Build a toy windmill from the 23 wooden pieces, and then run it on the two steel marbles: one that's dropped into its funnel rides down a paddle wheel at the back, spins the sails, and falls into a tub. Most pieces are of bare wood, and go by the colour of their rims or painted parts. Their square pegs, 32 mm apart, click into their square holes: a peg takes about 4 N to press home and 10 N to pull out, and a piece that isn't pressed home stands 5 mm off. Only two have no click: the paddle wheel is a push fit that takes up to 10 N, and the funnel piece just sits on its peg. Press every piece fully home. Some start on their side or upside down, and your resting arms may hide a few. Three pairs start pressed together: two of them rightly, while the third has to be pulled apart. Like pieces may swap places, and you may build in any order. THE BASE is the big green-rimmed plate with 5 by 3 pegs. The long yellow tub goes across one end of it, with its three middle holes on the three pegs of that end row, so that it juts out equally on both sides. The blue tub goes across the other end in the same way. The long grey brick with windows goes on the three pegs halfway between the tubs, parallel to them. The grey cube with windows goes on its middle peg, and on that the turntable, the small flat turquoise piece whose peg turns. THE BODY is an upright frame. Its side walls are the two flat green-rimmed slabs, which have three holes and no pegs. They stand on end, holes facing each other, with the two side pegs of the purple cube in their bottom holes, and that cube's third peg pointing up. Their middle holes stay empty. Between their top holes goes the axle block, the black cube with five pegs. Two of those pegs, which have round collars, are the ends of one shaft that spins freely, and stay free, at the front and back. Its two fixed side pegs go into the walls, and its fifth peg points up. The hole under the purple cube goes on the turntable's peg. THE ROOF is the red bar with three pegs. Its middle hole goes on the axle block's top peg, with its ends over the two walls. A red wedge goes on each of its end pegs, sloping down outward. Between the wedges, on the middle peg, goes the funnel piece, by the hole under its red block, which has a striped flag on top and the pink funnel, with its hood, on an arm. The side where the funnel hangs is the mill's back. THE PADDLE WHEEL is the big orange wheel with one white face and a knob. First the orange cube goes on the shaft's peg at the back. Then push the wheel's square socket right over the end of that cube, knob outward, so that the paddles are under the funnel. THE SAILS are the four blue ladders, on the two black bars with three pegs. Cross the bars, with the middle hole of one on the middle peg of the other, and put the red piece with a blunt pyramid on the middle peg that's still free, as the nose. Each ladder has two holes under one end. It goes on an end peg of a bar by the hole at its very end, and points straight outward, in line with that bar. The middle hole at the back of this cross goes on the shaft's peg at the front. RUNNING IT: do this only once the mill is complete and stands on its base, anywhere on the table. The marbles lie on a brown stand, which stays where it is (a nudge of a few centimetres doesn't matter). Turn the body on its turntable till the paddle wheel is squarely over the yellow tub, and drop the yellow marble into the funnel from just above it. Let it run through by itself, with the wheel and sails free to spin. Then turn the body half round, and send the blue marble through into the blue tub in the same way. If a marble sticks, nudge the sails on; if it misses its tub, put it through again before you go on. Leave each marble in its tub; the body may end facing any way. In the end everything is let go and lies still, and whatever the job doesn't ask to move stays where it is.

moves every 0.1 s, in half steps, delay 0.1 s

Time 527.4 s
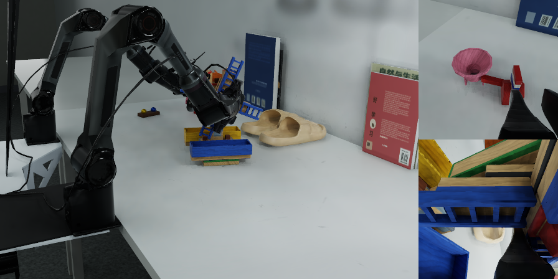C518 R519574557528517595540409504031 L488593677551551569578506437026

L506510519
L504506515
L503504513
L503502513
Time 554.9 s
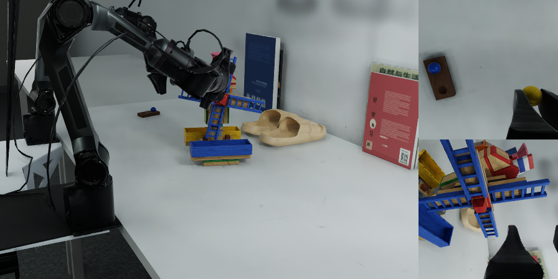C518 R511552532526516595539408505040 L465586644521597506538497408019

L584400410510520467490
L583398409510520467490
L579398407510520467490
L576396408510522467490
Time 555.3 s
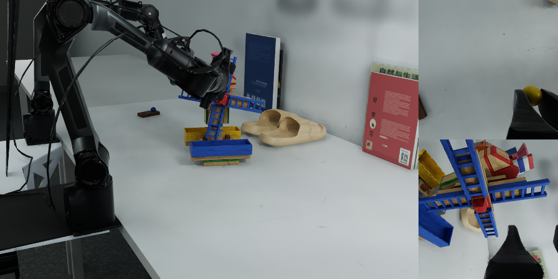C518 R511552532526516595539408505040 L479573627537593506525496403019

L572394408510522467490
L570392407510520467490
L568392407510520467490
L567396408509520469490
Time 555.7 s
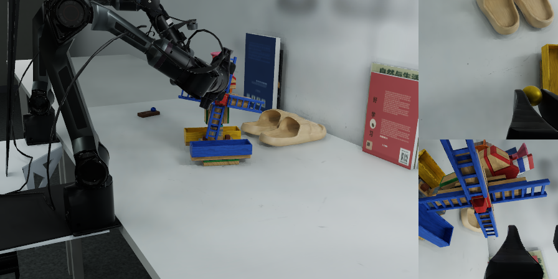C518 R511552532526516595539408505040 L490557611552585504512497401019

L569402409508520470490
L569406409508520470490
L567410406508520470490
L563412404508520470490
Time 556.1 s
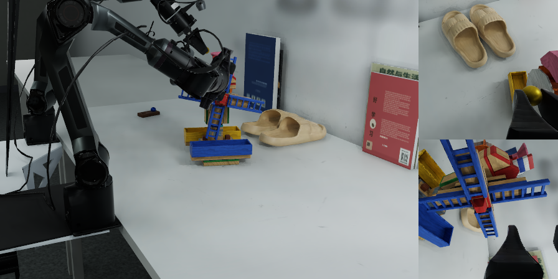C518 R511552532526516595539408505040 L501544597564577500500499400019

L546436425507516477490
L529460450506510483490
L520478469504504488490
L517480479504502488490
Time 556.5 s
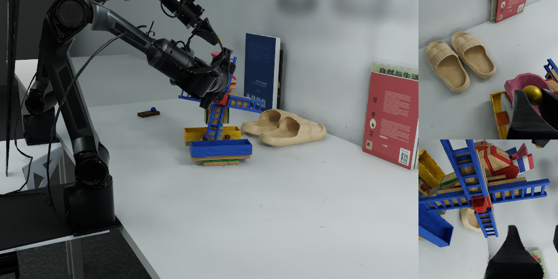C518 R511552532526516595539408505040 L508537584571570495490503401019

L516478481501502489490
L513478487501502489490
L509484491500500491490
L507492495502500492490
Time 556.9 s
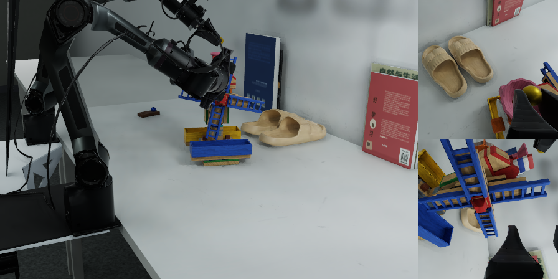C518 R511552532526516595539408505040 L509537582573569495489504401019

L504500497
L503496499
L501486498
L501478498499500493490
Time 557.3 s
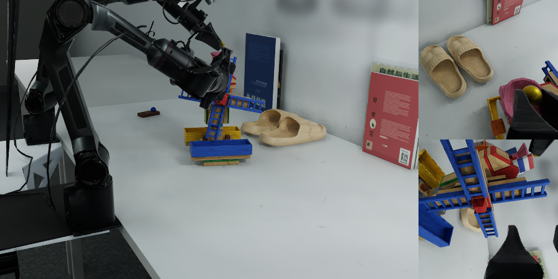C518 R511552532526516595539408505040 L510540582572569495489504401019

L500478500499500493490
L498478499499500493490
L498478499501500494490
L498480499
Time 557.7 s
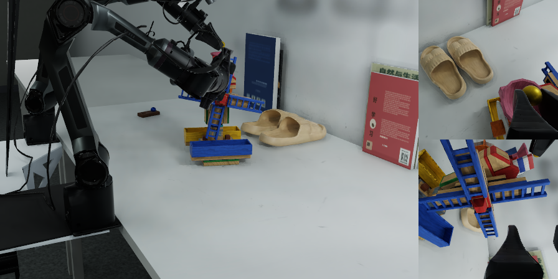C518 R511552532526516595539408505040 L510539582573568495489504401019

L500484500
L500488500
L500490500
L500494500
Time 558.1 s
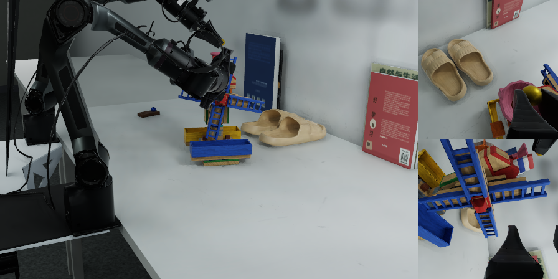C518 R511552532526516595539408505040 L510538581574567495489505401019

hold
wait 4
L500508500
L498516499
L498520499
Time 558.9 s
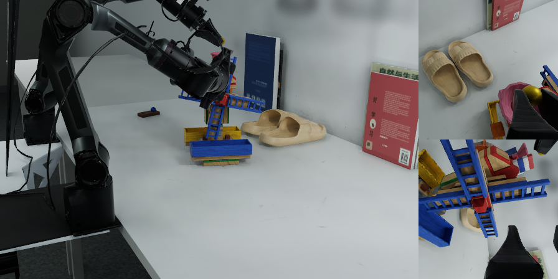C518 R511552532526516595539408505040 L510537581575566495489505401019

L500522500
L500518500499500502515
L500514500499500502515
L500510500499500502512
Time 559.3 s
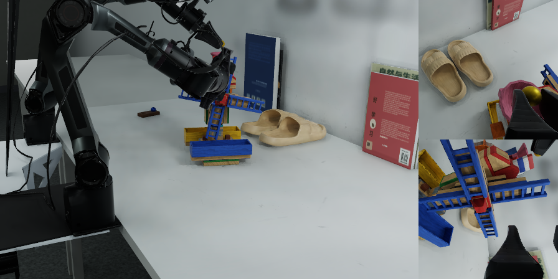C518 R511552532526516595539408505040 L510539581575566495489505401026

L500510500
L500514500
L499514502
L499512502
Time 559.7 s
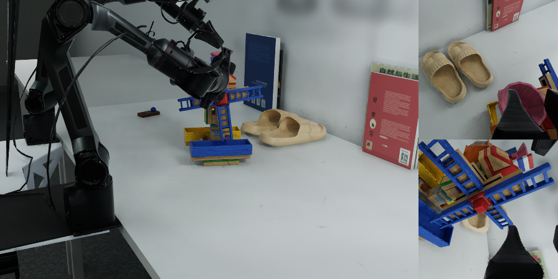C518 R511552532526516595539408505040 L510539581575566495489505401032

L500510500
L500506500
L492494503
L485482504
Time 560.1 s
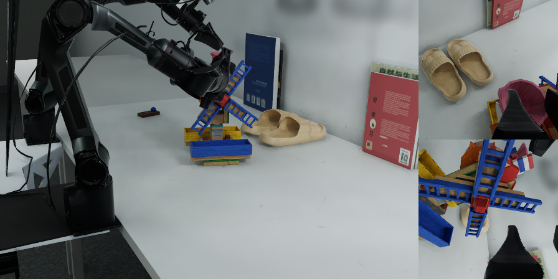C518 R511552532526516595539408505040 L510540581575566495489505401032

L471466504
L457454506
L454452504
L456452503
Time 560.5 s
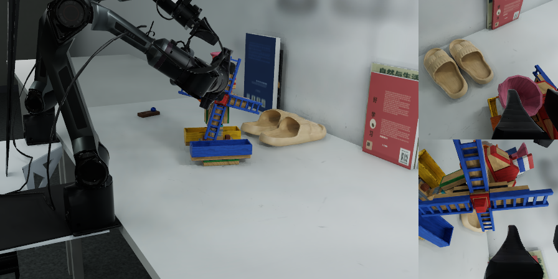C518 R511552532526516595539408505040 L505534582575566495489505401032

L471468499
L483484498
L493494496
L495496497
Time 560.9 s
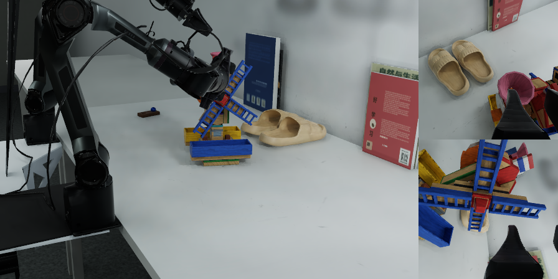C518 R511552532526516595539408505040 L502530583575566495490505401032

L496496496
L496496496
L496496496
L496498498
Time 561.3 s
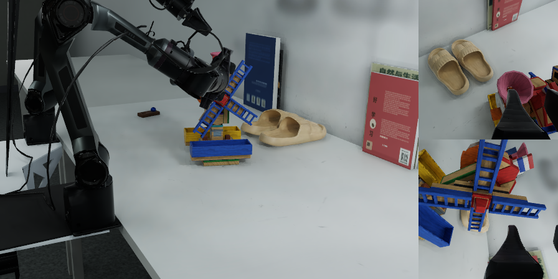C518 R511552532526516595539408505040 L502530582575566495489505401032

hold
hold
hold
R493496505502504505460 L497498514502494496467
R485494508505506512460 L497498530504490493467
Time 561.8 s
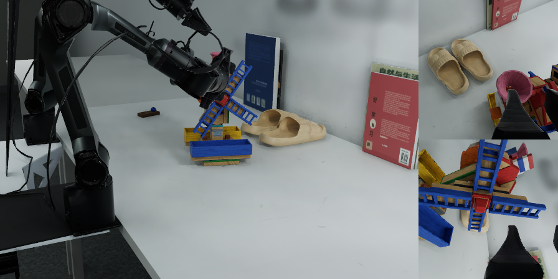C518 R511552532527517595540408505025 L501530582575566495489504401018

R471492513511510519475 L490502551505484485481
R461486516514512522495 L490506571508480479500
R453478519521516526500 L491508587511480472500
R448470519525518526500 L492508594516480468500
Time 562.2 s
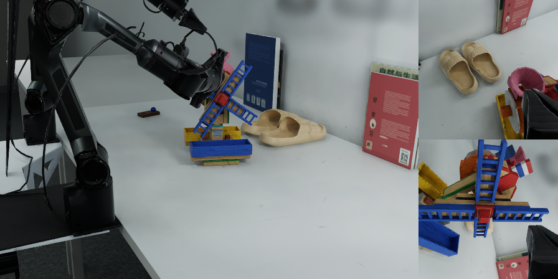C518 R505552534531515594550414497000 L498530591580560504498509400000

R460472514523514520500 L496506576514486471500
R464458514530514517500 L507510568516492468500
R463444515536514513500 L517516569518498464500
R464434514541516511500 L524526561520506463500
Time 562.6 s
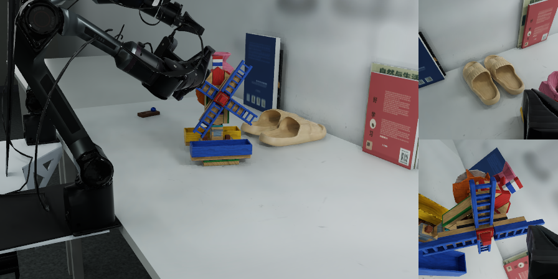C518 R498547537537504593559422480000 L498532604589544514507517402000

R469430509540516509500 L526532551519514465500
R477440502536516509500 L521540530517524470500
R479448497532516511500 L517548515513532473500
R484462492528516516500 L511568496505540480500
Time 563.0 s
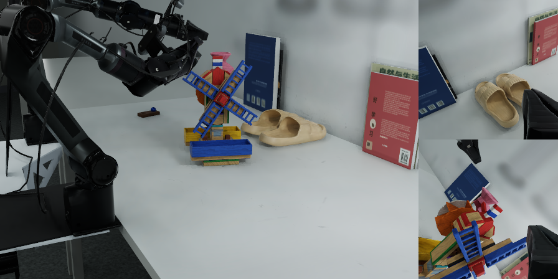C518 R494537538545488588561431460000 L500535611596525509502526404000

R485472490524516519500 L503582484500546487500
R483486489519514520500 L496588471495548493500
R482498491515512523500 L491586464488550496500
R477510493509508527500 L492582458483548503500
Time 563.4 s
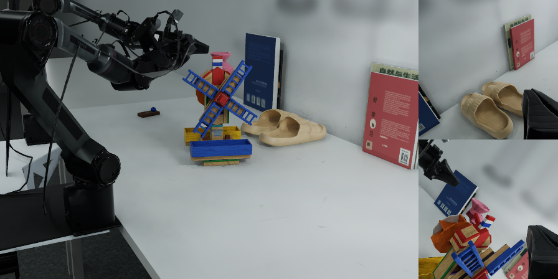C518 R491535537554484583564444447000 L500546607597518484480527406000

R473516496507504530500 L494582457479548507500
R466524501506500534500 L506582456478546514500
R460530505504498538500 L516580459476546517500
R452536507503496539500 L526568461479538516500
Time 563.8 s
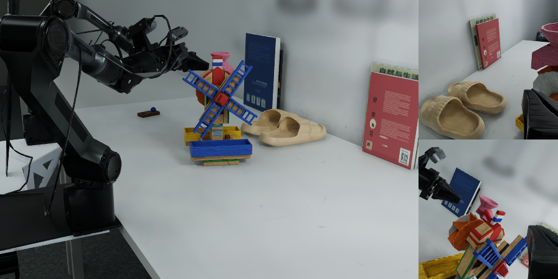C518 R485540538557492582573459445000 L501558600589519458455515412000

R446538509502494541500 L529558463482530514500
R441534511503494544500 L528542471488518510500
R439528510505496545500 L526528475493510505500
R462510506506500529500 L514516480496506504500
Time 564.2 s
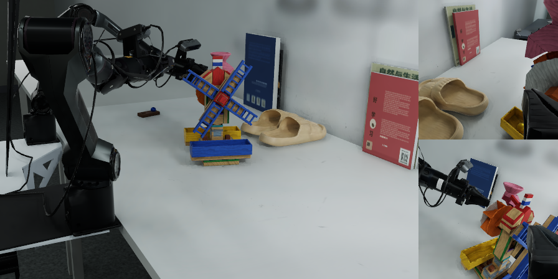C518 R475549541553507584584480449000 L506564595582520447445507417000

R464502505507506526500 L506514487496504503500
R464498505510510525500 L502512496
R462500506510510525500 L501514498
R479498503505508516500 L501514498
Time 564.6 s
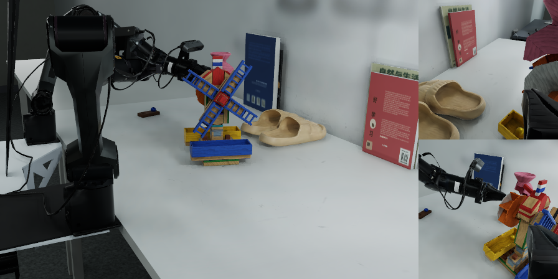C518 R468551541554512583584495446000 L507564594582520446444507418000

R480496499505508513500 L501514498
R479496498505506512500 L500510500
R479496498504506511500 L499506497
R481496497504506511500
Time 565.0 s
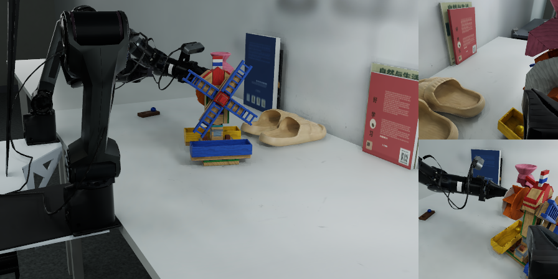C518 R465552541556515581582501443000 L507566594581520446444506418000

R485496499503506508500
R486496497504506506500
R484496497504506506500
R484496497502504505500
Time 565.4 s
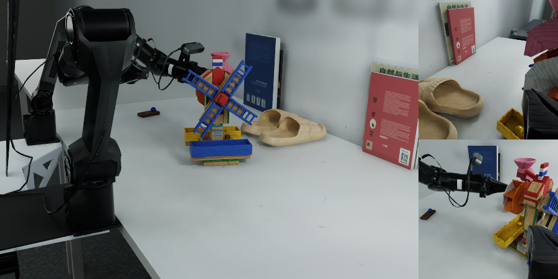C518 R463553540558518579580505440000 L507566594581520445443506418000

R489494499
R495492502
R496490503
R496490503
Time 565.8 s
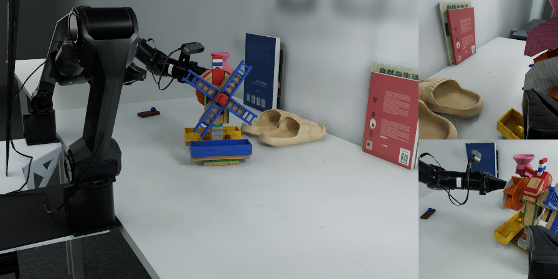C518 R462554539559520578579506439000 L507566594581520445443506418000

R496490503
R496490503
R496490503
R496494503
R499496502
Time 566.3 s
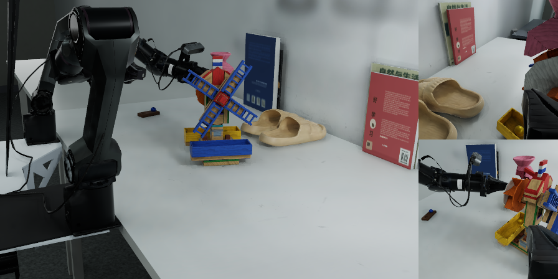C518 R461553540559519579579507439000 L507566594581520445443506418000

hold
hold
L513504491
L528508480499500502500
L520508474
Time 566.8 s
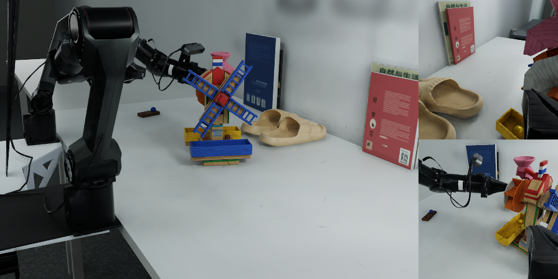C518 R461553540559519579579507439000 L507567592581520444443505418000

L508504475
L475502483
L444502486
L426498474
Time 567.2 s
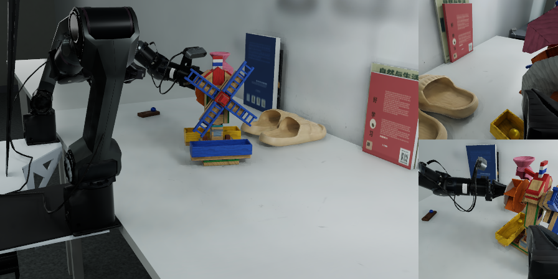C518 R461553540559519579579507439000 L506570589581521446444502417000

L420492467504500497500
L428488460503494495500
L436486457503488495500
L452486461503482495500
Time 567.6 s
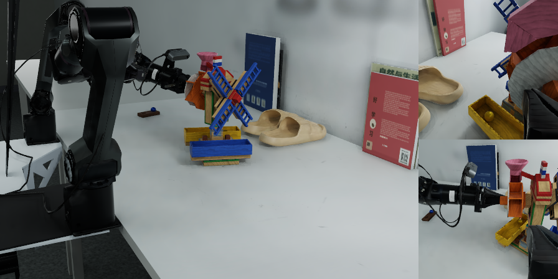C518 R461553540559519579579507439000 L493569582582521447445502417000

L464488469504478497500
L471492472504480497500
L476492472504480497500
L477494464504486497500
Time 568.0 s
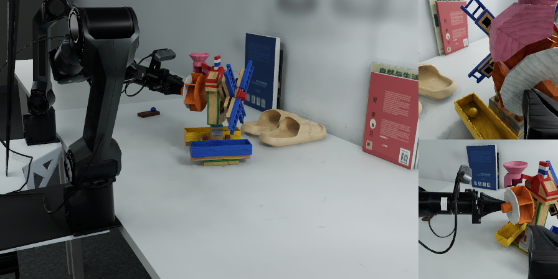C518 R461553540559519579579507439000 L487569575587521455454502411000

L479494456504488497500
L484492452503492499500
L487492449
L493494452
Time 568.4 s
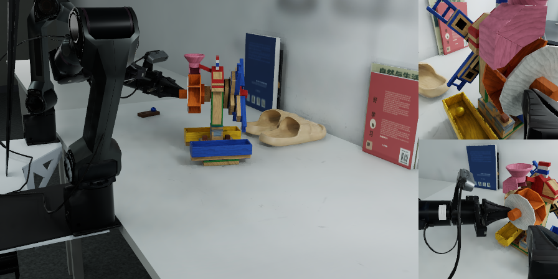C518 R461553540559519579579507439000 L484569567589521459457503410000

L496494454
L502492459
L508492461
L514492467
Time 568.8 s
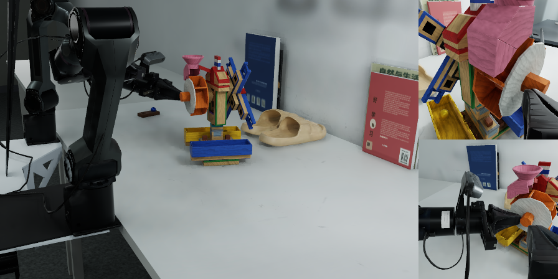C518 R461553540559519579579507439000 L484568559589521460458503409000

L516494468
L512496479
L512496481
L512496484
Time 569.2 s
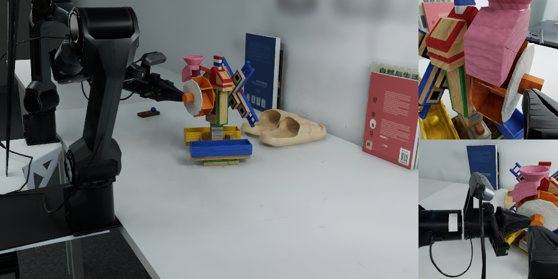C518 R461553540559519579579507439000 L485568555589521460458504409000

L512496486
L512496486
L512496486
L511496487
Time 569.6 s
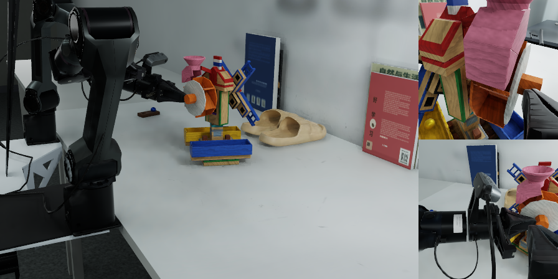C518 R461553540559519579579507439000 L486568553589521460458504409000

L511496487
L513494487
L510494489
L507496495
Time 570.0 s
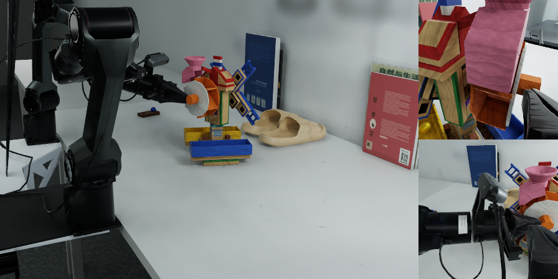C518 R461553540559519579579507439000 L487568551589521460458504409000

L505496498
L505496498
L505494498
L505494498
L504496497
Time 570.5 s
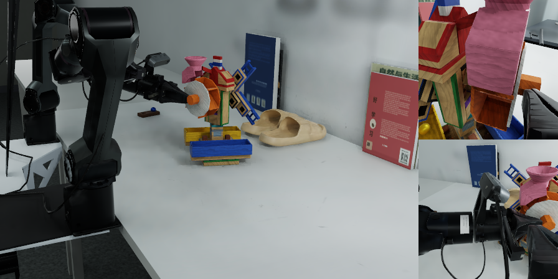C518 R461553540559519579579507439000 L488568551589521460458504409000

hold
hold
hold
hold
